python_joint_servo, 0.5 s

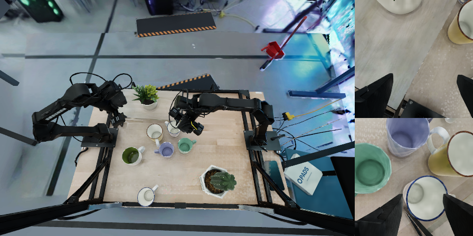R joints -8 112 105 -59 -14 -66, 24 6 199, -17 42 -89, 51 81 28, 40. L joints 30 54 69 -83 0 4, 85 308 246, 18 -30 -94, -90 -43 -3, 66. Camera -253 20 932, 41 0 -91, 2 -100 0
right.servo_j([-0.134, 1.957, 1.837, -1.027, -0.239, -1.152])
right.gripper.move(0.040)
left.servo_j([0.523, 0.944, 1.196, -1.452, 0.002, 0.067])
left.gripper.move(0.066)

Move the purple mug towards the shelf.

right.servo_j([0.005, 2.037, 1.850, -0.968, -0.257, -0.818])
left.servo_j([0.514, 0.906, 1.135, -1.427, 0.000, 0.060])
